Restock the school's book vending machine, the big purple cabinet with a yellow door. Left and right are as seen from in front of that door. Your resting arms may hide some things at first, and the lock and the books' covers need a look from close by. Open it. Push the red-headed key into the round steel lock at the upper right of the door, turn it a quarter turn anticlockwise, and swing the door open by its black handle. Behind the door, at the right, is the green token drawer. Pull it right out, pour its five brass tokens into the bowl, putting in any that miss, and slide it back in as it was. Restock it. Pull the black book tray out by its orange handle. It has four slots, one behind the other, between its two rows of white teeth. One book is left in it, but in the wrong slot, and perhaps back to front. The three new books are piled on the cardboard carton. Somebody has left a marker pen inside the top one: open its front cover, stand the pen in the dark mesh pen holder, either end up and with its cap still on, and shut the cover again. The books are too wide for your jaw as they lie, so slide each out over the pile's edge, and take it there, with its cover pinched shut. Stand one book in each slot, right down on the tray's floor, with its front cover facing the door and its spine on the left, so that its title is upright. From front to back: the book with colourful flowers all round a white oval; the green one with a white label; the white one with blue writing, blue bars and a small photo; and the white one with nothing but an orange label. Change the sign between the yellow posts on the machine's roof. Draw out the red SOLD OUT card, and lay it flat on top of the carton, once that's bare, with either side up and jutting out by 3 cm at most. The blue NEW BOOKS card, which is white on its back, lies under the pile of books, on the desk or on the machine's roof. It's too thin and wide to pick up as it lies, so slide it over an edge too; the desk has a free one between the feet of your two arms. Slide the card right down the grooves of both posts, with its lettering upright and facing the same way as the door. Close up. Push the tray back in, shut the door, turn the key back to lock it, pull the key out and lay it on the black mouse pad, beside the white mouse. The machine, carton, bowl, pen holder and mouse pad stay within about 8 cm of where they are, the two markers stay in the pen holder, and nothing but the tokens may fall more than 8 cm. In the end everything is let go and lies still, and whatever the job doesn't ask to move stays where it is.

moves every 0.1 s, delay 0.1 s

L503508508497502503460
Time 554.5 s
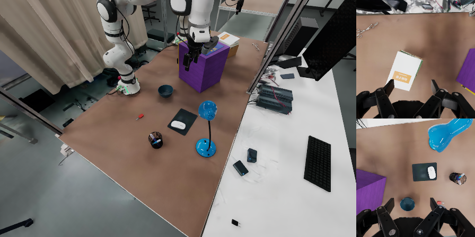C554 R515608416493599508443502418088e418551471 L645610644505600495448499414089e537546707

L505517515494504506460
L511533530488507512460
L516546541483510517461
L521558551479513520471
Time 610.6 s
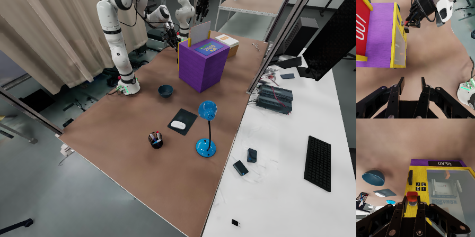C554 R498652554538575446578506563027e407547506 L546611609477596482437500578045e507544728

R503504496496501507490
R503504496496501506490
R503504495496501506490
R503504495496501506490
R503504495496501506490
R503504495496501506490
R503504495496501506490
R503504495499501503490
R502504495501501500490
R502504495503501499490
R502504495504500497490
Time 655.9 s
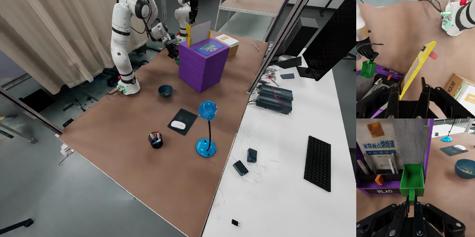C554 R496681563547567442422502438013e427559517 L533619624500600500551500586045e504547741

R501501495
R500501496
R500501497
hold
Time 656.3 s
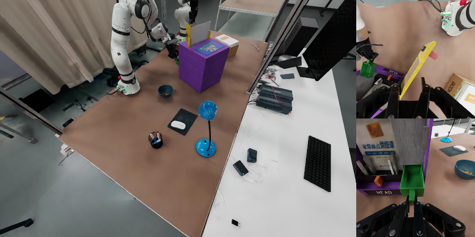C554 R496681562547566442422501437013e427559516 L533619624500600500551500586045e504547741

hold
hold
hold
hold
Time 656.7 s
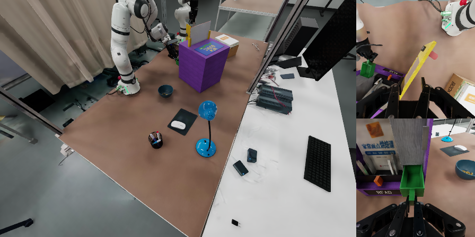C554 R496681561548567443423502437013e426558516 L533619624500600500551500586045e504547741

hold
R503500498
R506500494
R508500491
R510501490
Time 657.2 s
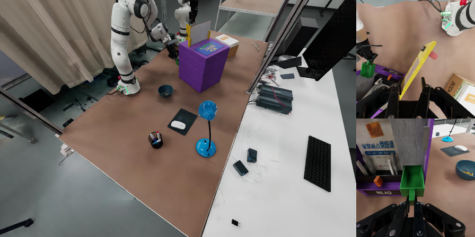C554 R497681560548567443423501437013e426558515 L533619624500600500551500586045e504547741

R510501489
R510500490
R509500490
R509500490
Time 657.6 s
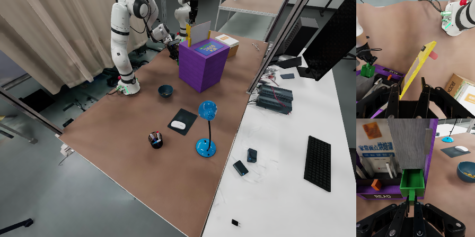C554 R500681557547567443422501437013e426557514 L533619624500600500551500586045e504547741

R510500489
R511500488
R512500487
R512500487
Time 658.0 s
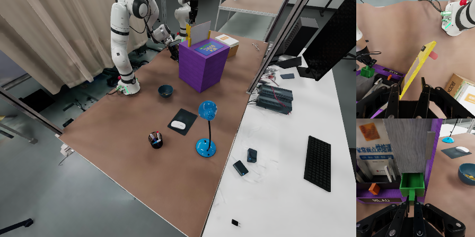C554 R503682554547567443422501437013e427557513 L533619624500600500551500586045e504547741

R512500487
R512500487
R512500487
R512500487
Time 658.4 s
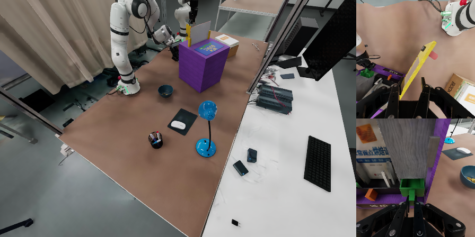C554 R506682549547567443422501437013e427557511 L533619624500600500551500586045e504547741

R510500489
R508500491
R506500494
R505500495
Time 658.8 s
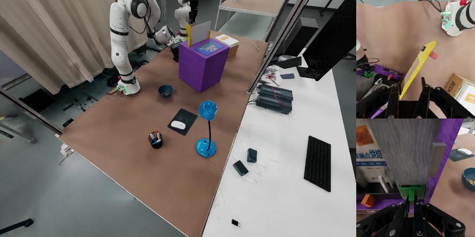C554 R509682546547567443422501437013e427556510 L533619624500600500551500586045e504547741

R504500495
R503500495
R503500497
R502500498
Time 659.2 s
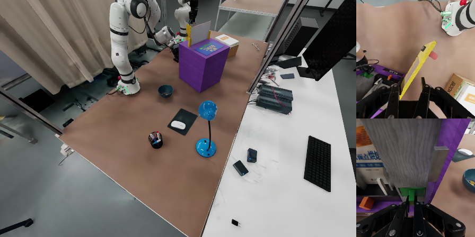C554 R510682544547567443422501437013e427556509 L533619624500600500551500586045e504547741

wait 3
R500500501
R500500502
R500500502500500500515
R500500502500500500515
